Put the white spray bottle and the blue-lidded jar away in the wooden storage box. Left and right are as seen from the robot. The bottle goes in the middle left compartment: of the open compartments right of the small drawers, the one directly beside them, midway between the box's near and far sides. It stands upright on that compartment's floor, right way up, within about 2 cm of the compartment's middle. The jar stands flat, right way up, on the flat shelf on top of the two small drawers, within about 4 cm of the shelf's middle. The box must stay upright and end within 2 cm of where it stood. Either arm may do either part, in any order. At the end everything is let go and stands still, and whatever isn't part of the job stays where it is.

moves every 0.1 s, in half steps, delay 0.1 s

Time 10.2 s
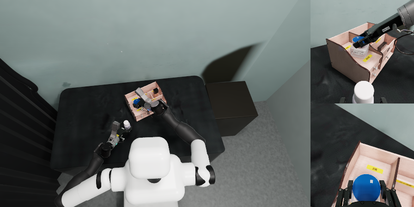C561 R460808423439562550564501577053e559778337 L447817380538543582591501458072e385769257

R494510498 L505508512
R494506498 L502506508
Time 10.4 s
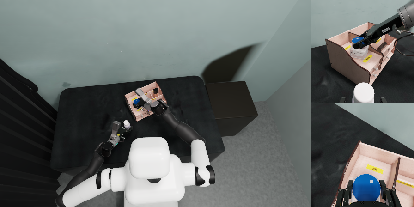C561 R460809423439561551564500577053e559778337 L447818381538543582591501458072e386770258

R494504496 L500502504
R496502496
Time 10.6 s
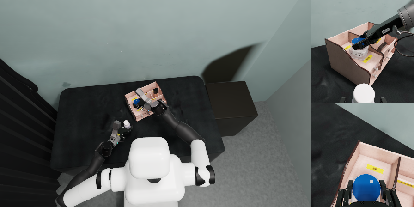C561 R460809424439562550564500577053e559778337 L448818381538543582591501458072e386771258

R496500496
R496500496
R496502496
R496500498
R496500498
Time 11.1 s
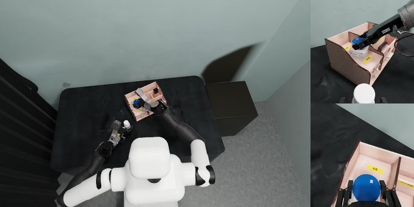C561 R460809423439562550564501577053e559778337 L447818381538543582591501458072e386771258

hold
hold
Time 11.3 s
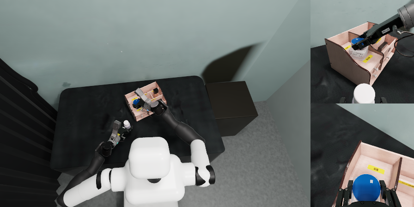C561 R459809423439561550564501577053e558778337 L447818381538543582591501458072e386771258

hold
R500502500500500500520 L500500502498500500460
R500502500500500500520 L500500502498500500460
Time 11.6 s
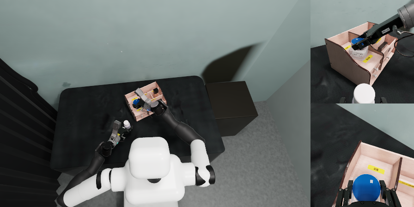C561 R459809423439561550564501577054e558778337 L447818382538543582591501458067e386771258

R500500500500500500517 L500498500500500500460
L500498500500500500460
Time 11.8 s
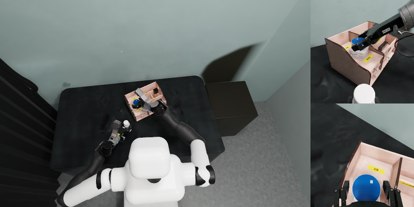C561 R459809423439561550564501577070e558778337 L447818382538544582591501458044e386771258

L500498500500500500460
L500500500500500500460
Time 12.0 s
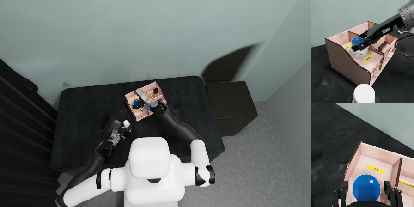C561 R459809423439561550564501577071e558778337 L447818382538544582591501458044e386771258

hold
R518490493 L514472503
R539480486 L528446503
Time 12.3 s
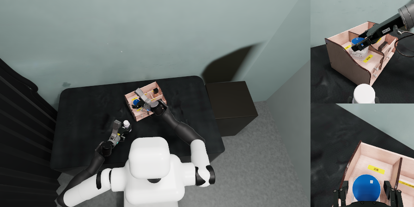C561 R459809423439561550564501577071e559778336 L448818382537544582591500458044e386771258

R543478490 L530438507
R550478496 L529442511
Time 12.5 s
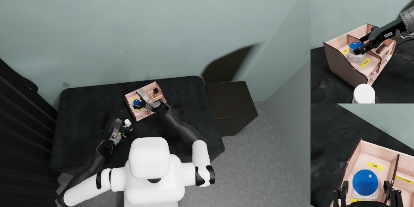C561 R464807421439562550564501577071e563778335 L451811382537544581591500458044e386772260

R562474499 L535438518
R574472502 L541430522
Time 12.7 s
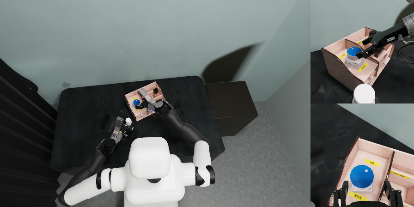C561 R470804420439562550564501577071e568778334 L454806383537545581591501458044e387774262

R552480501 L531448516
R552486507 L531452522
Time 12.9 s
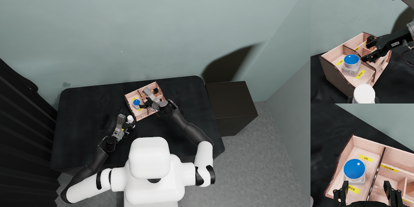C561 R474802421439561550564501577071e571777334 L457802385537545581591501458044e388776264

R560486509 L537452530
R575482516 L546438538
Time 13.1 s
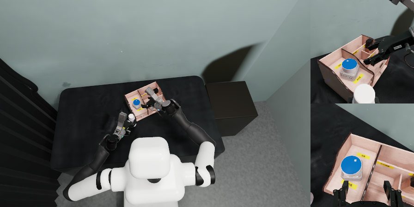C561 R479801421439562549563501577071e575777333 L459798386537545581591501458044e389778268

R552484511e544476498 L535452530
R553486515e542472498 L534458536
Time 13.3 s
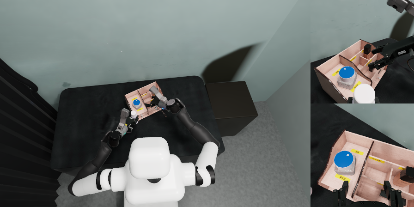C561 R485800422439562549564502577071e580775332 L463793390537545581591501458044e392782274

R563486519 L536464546
R575484524 L541456554
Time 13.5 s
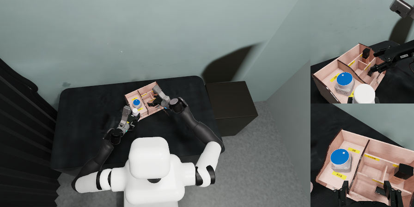C561 R490799423438562549563501577071e584772332 L466790393537545581591501458044e395785279

R553488519 L530466540
R547490518 L528474545e515500559
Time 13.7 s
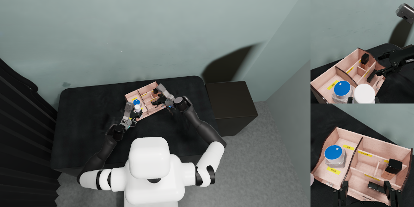C561 R497798425439562549563501577071e588770331 L470787398537544582591501458044e399787286

R549490516 L529482557e517494571
R563488523 L531476568
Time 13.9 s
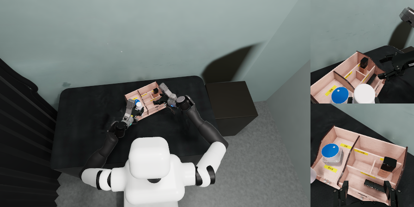C561 R500797425438562549563501577071e590768331 L473785403538544581591500458044e401788292

R545490518 L524482547
R523492511 L520488549
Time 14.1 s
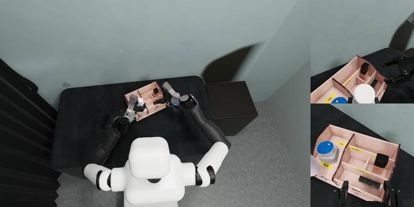C561 R506797427439562549563501577071e592767330 L475783408538544582591500458044e404787299

R506496504 L521494561
R504496504 L525494571e515476565
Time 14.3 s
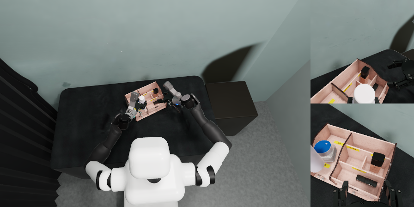C561 R507796428439562550564501577071e593766330 L477783414537544582591501458044e406786304

R504496504 L518494551e506476546
R504496504 L510498551
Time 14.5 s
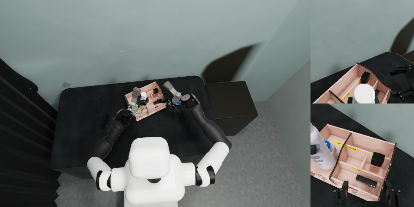C561 R507796428439562550564501577071e593766330 L480782421538544582591500458044e408784310

R504496502 L511504553
R504498502 L510504551
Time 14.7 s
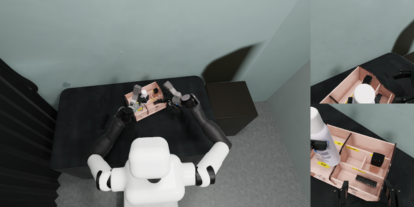C561 R507796428439562550564501577071e593766330 L480783425538544582591500458044e408783313

L508502540
L506500534
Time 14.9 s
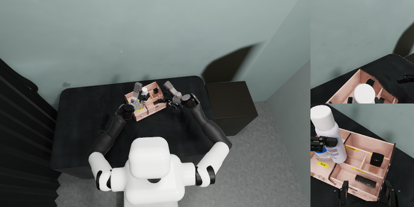C561 R507796428439562550564501577071e593766330 L481784430537544582591501458044e410781317

L507500526
L505500522
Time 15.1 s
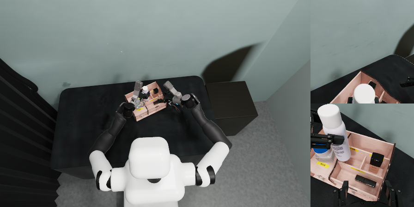C561 R507796428439562550564501577071e593766330 L482784432537544582591501458044e411781318

L503500518
L503500516
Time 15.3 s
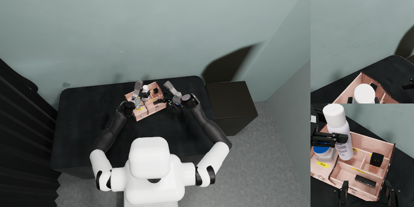C561 R507796428439561550564501577071e593766330 L482784435538544582591500458044e412780320

L503502516
L503502516
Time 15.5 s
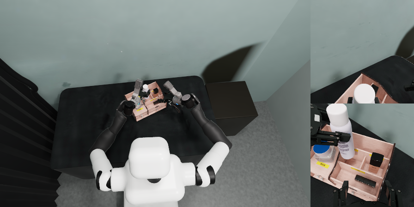C561 R507796428439561550564501577071e593766330 L482784436537544582591501458044e412779320

L501500514
L504498506
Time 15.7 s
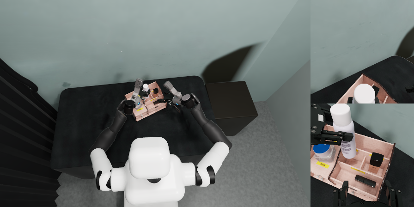C561 R507796428439561550564501577071e593766330 L482785437537544582591500458044e413779321

L504498502
hold
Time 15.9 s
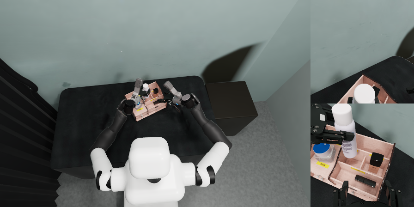C561 R507796428439561550564501577071e593766330 L482785438538544582591500458044e413779322

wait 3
L502526500
L504554498
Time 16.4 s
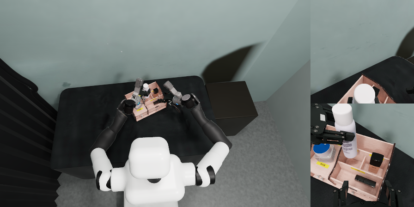C561 R507796428439561550564501577071e593766330 L482785438538543582591501458044e413779321

L502572496
L500564498
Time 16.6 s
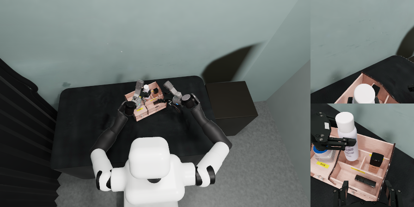C561 R507796428439561550564501577071e593766330 L483791438538543582591501458044e413780320

L498550498
L500542498
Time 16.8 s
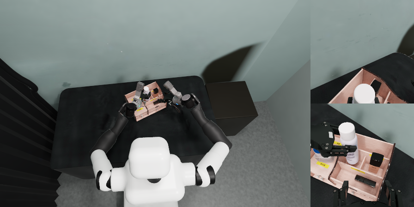C561 R507796428439561550564501577071e593766330 L483796438538543582591501458044e413781319

L500532498
L500526498
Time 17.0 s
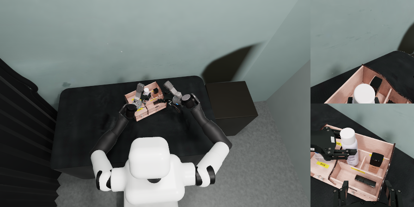C561 R507796428439561550564501577071e593766330 L483800438537543582591501458044e413782318

L500520498
L500518498
